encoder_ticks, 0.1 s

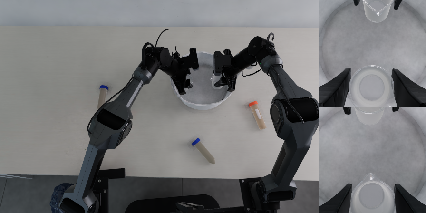R joints 0 120 -92 29 67 -97, 424 -202 115, 4 42 -91, 100 -7 1, 51. L joints -33 143 -132 -27 67 62, 425 -89 118, 2 -53 -85, -100 -3 0, 52. Camera 4 37 959, 35 -1 -94, -7 -100 -2
2052,3413,1003,2377,2811,940,51,1668,3672,542,1739,2810,2757,52

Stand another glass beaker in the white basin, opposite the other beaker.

2052,3413,1003,2377,2820,944,41,1667,3670,546,1743,2803,2754,42
